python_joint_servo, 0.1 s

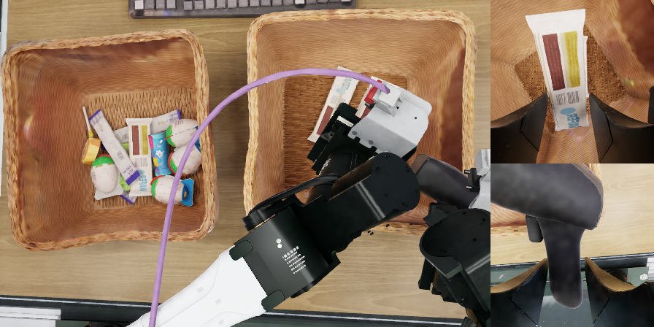R joints 35 72 81 -79 15 37, 205 -192 236, 40 -3 -92, -7 -100 0, 40. L joints -56 112 101 -32 -22 -15, 343 -89 198, 68 -35 -65, -49 -87 -4, 45. Camera 286 -11 855, 3 11 -99, 2 -99 -11
right.servo_j([0.610, 1.252, 1.417, -1.375, 0.262, 0.650])
right.gripper.move(0.040)
left.servo_j([-0.979, 1.947, 1.764, -0.561, -0.381, -0.261])
left.gripper.move(0.045)

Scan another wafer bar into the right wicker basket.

right.gripper.move(0.000)
left.servo_j([-0.875, 2.023, 1.662, -0.394, -0.261, -0.211])
left.gripper.move(0.041)
